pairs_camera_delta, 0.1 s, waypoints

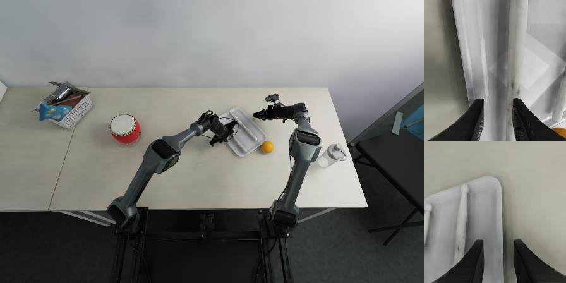R 236 -140 1142, -69 -1 72, 70 -25 67, 27. L 83 -20 1102, 44 30 84, 73 -67 -14, 25. Camera 999, 2 -47 -88

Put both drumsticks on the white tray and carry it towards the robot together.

R: rotation rx=+0.3 ry=+0.1 rz=-0.3 grip=+1 | L: position x=-17 y=-3 z=-21 rotation rx=+2.6 ry=+0.4 rz=-1.4 grip=+4
